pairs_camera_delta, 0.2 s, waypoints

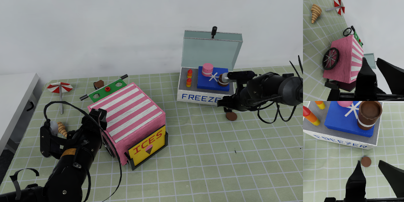R 287 20 685, 4 25 97, 100 -5 -3, 54. L -130 45 496, 10 -51 86, 32 -80 -51, 32. Camera 606, -5 -66 -75

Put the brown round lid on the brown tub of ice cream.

R: position x=+6 y=+15 z=+6 rotation rx=-1.2 ry=-0.4 rz=+0.4 grip=+1 | L: position x=+0 y=+0 z=+0 rotation rx=+0.4 ry=+0.3 rz=+0.2 grip=+1
